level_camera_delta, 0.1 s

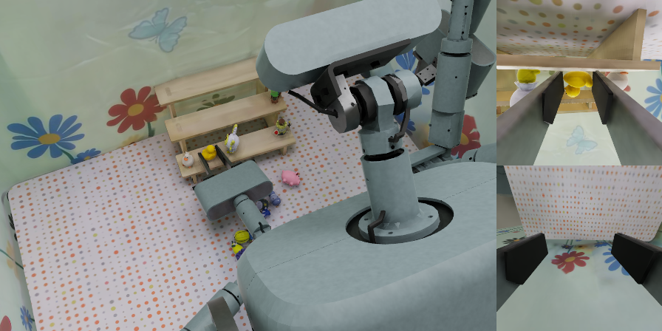R 388 754 626, 3 100 -3, -42 4 91, 88. L -91 934 599, -44 28 85, -89 3 -46, 37. Camera 1004, 0 85 52, 100 0 0

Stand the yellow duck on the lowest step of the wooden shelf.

R500500500500500500500 L500500500499500499489
